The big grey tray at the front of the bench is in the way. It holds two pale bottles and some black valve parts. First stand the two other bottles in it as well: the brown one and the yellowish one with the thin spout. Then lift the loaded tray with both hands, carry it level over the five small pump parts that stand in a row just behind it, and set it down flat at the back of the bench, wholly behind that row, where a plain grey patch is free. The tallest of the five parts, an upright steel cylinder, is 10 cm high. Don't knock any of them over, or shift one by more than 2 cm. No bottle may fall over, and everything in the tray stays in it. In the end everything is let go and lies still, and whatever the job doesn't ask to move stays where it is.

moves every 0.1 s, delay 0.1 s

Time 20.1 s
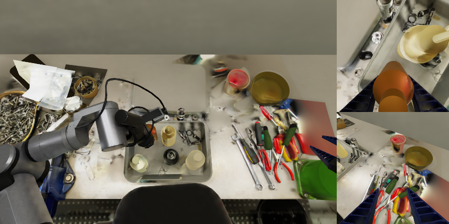C569 R615659287453557567583501556057e609597190 L481694303533593519550500413056e401635266

L501504499
L501504499
L501504500
L501504499
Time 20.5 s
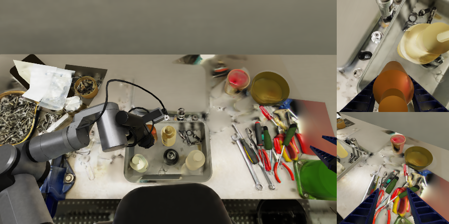C569 R615659287453557567583501556057e609597190 L481696302532593519550500413056e401636266

L501503500
L502504499
L501504500
L501504499
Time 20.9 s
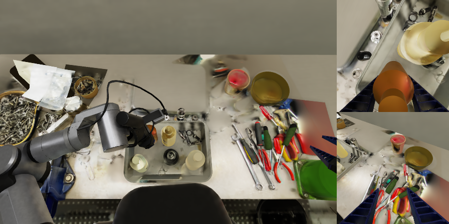C569 R615659287453557567583501556057e609597190 L481697302533593519550500413056e401636266

L501504500
L501504500
L501502500
hold
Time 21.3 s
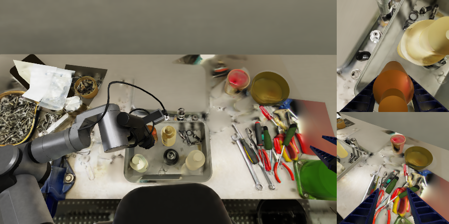C569 R615659287453557567583501556057e609597190 L481698303532593519550500413056e401637265

hold
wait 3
L500500500500500500527
L500500499500500500527
L498494498500500500523
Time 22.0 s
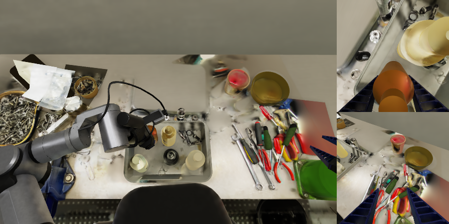C569 R615659287453557567583501556057e609597190 L481698303533593519550500413078e401637265

L496489497500500500505
L493486499
L493486498
L494485498
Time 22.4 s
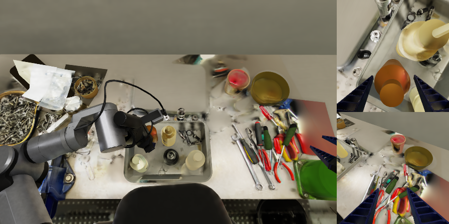C569 R615659287453557567583501556057e609597190 L480693301533593518550500413082e399634265

L494486498
L493486498
L493486498
L496491499
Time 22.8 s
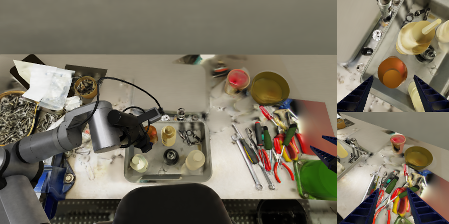C569 R615659287453557567583501556057e609597190 L478688300533593518550500413082e398631265

L496491499
L494489497
L493486498
L493486498
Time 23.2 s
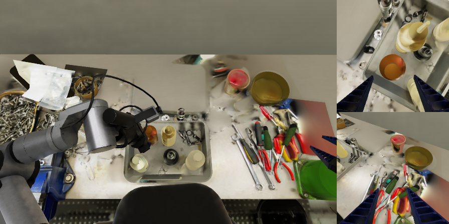C569 R615659287453557567583501556057e609597190 L476683299533593518550500413082e397629264

L495490499
L497496499
L498499499
L498500500
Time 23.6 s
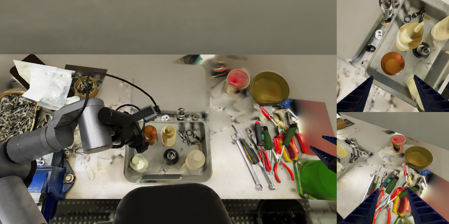C569 R615659287453557567583501556057e609597190 L476681299533592519550500413082e396628264

L498500500
L498500500
L498500500
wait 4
L499501500500498499500e498501498
L497503500499493496500e493505493
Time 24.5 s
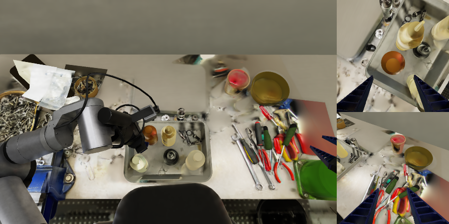C569 R615659287453557567583501556057e609597190 L475681299533593519551500414082e394628263

L494507500497487493500e486511486
L490510499496481490500e480515479
L486512498495476488500e475516471
L482513497494473487500e472515464
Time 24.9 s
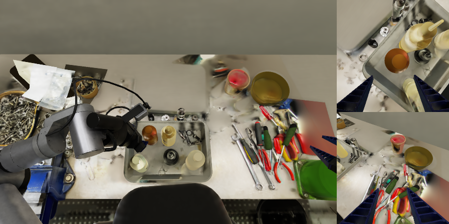C569 R615659287453557567583501556057e609597190 L471684299539589525571488431082e388632255

L479513495494472486500e472513460
L477512492494471487500e473508456
L476511489494472488500e476503456
L478509487494475489500e479498458
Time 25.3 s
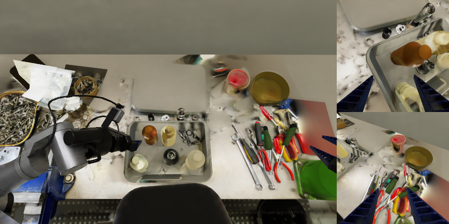C569 R615659287453557567583501556057e609597190 L462689296544583536589468467082e378635239

L481508485494478490500e483494462
L484506485495481492500e487491467
L488504485496486494500e490490474
L493503488497490495500e493492481
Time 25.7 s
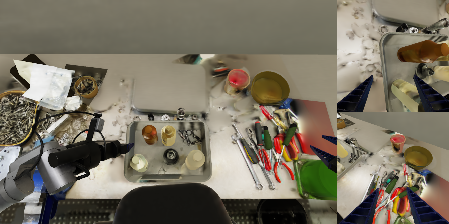C569 R615659287453557567583501556057e609597190 L455691291543580542589455495082e373633225

L496502493498494497500e497495489
L499501496e499498496
L500499499
hold
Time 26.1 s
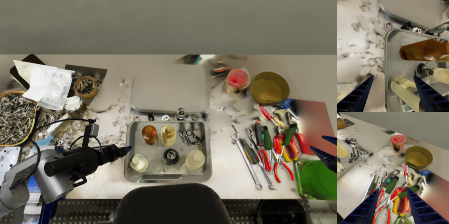C569 R615659287453557567583501556057e609597190 L454692289542580543588453500082e372632221

hold
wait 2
R498502500500499500500e500501500
R493509498499496498500e501504500
R486519496498492496500e503507501
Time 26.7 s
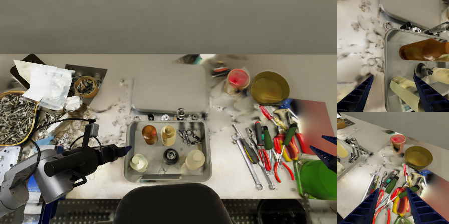C569 R615661286453558566582500558057e609598190 L454691289542580543588453500082e372631221

R478527495499488494500e504511501
R471534494499484493500e505514502
R465538492499480491500e506517504
R461540492500476490500e507520505
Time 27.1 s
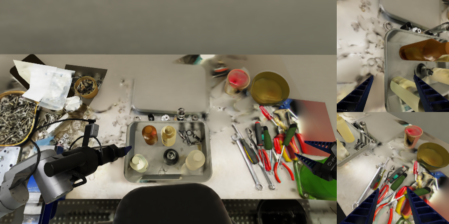C569 R605674283447565554566493574057e611603191 L454691289542580543588453500082e372631221

R457540493502472489500e507522507
R454539494505470487500e507522509
R453537495507467486500e507523510
R452533496509465486500e507523513
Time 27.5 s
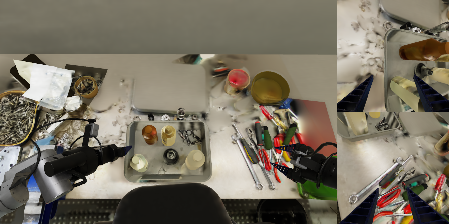C569 R588691279442574533526478594057e614612195 L454691289542580543588453500082e372631221

R453528500512464486500e507523515
R454524503514463485500e506522517
R455518506516463485500e505520519
R456512509518463486500e505518520
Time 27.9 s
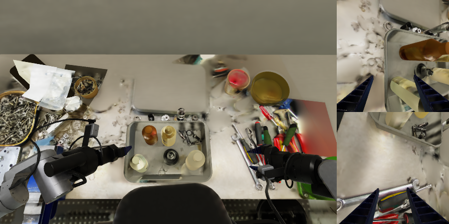C569 R570702279446582519469460586057e616621201 L454691289542580543588453500082e372631221

R458507512520464487500e504517520
R460502513520466487500e503515520
R462498513520469488500e502513520
R463494513520471490500e502510518
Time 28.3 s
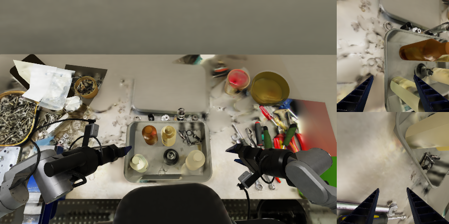C569 R555704283453586519427450546057e617627209 L454691289542580543588453500082e372631221

R467491512518474492500e501508517
R471490510516479493500e501506515
R477491509514483494500e500505512
R481493505510487496500e500503509
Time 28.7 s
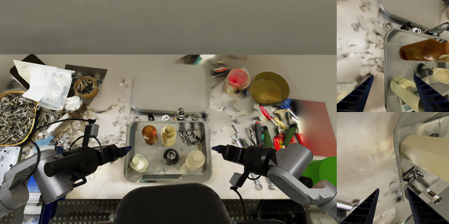C569 R543701288455586525413452508057e617629214 L454691289542580543588453500082e372631221

R489495503506493498500e500502506
R495497501502497499500e500500502
hold
hold
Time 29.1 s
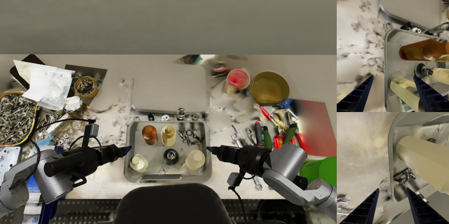C569 R541699289455585527412453500057e617630216 L454691289542580543588453500082e372631221

hold
hold
R498505499500500500478 L500506500501500500460
R496509499500500500478 L499512500501499500460
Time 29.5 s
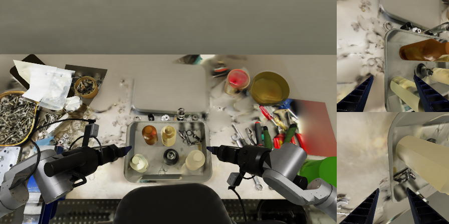C569 R541700288455585527411454500047e617631217 L454692289542579544588453499069e372632221

R495510500500500501487 L500516498501499500466
R495510501 L500516499501499500485
R495510502 L501516498501499499495
R497506501 L500510499
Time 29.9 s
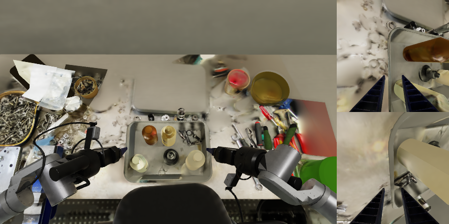C569 R538704288454585527412453500035e616634217 L454698289541578547588453499035e373636219

R499505501 L502509498
R499505501 L503510500
R498505501 L504511499
R498504501 L503510500
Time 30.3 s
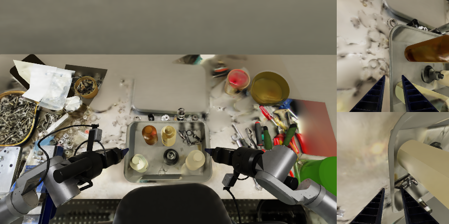C569 R537706288454585527412453500035e615637217 L455701289542578547588453500035e374640218

R499504501 L503509500
R499504501 L503508500
R499503501 L503508500
R499503501 L502507500
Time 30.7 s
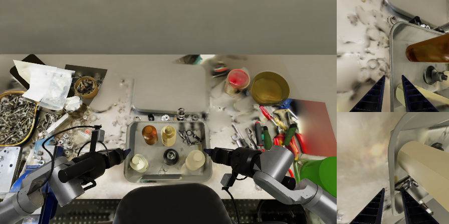C569 R537707288454585527412453500035e615638217 L456704289542578547588453500035e375643218

R500503501 L501506499
R500503501 L502506499
R500502501 L502506499
R500502501 L501506499
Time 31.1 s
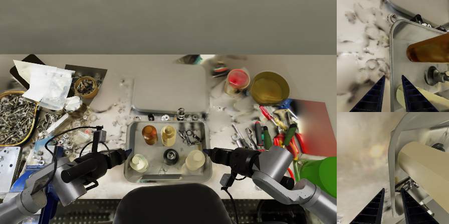C569 R536708288454585527412453500035e614639217 L457706289542578547588453500035e376645218

R500502501 L501505500
R500502501 L501505500
R500502501 L501504500
R500502501 L501504500
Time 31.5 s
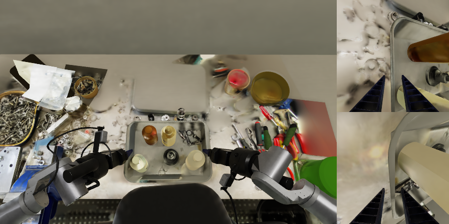C569 R536709288454585527412453500035e614640217 L457708289542578547588453500035e376646218

R500502501 L502504500
R500502501 L501504500
R500502501 L501504500
R499501501 L501504500
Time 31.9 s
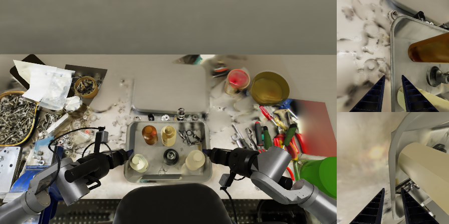C569 R536710288454585527412453500035e614640218 L458709289542578547588453500035e377647218

R499501501 L502504499
R500502501 L502505499
L501504499
L500503499
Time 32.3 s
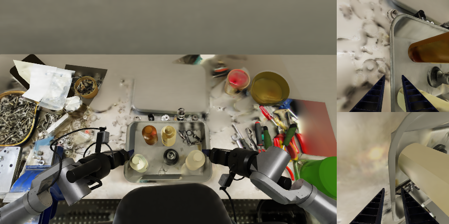C569 R536710288454585526412453500035e614641218 L459710289542578547588453500035e377648218

L500502500
hold
hold
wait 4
R499500500500500500465 L500500500500500500466
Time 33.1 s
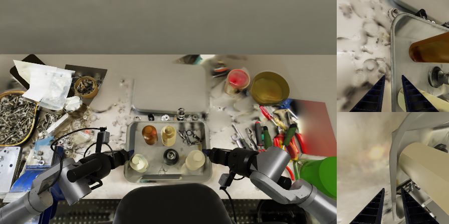C569 R536710288454585527412453500035e614641218 L459710289542578547588453500035e377649218

R499500500500500500465 L500500500500500500466
R500500500500500500480 L500500500500500500480
hold
hold
